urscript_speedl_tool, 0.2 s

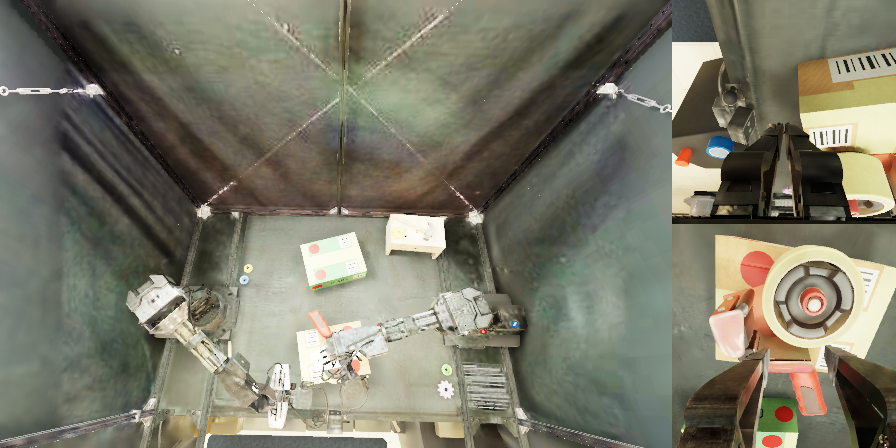R 15 932 35, 1 100 -9, -93 -2 -36, 42. L -111 1016 -67, 45 89 -4, 3 2 100, 0. Camera 1137, 1 90 44, 100 -1 0

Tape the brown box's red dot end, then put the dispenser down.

speedl(in_tool([0.040, 0.039, 0.009, 0.02, -0.08, -0.17]), a=5) # right
rq_move(63) # right
speedl(in_tool([0.007, -0.009, -0.002, 0.16, -0.03, 0.38]), a=5) # left
rq_move(255) # left
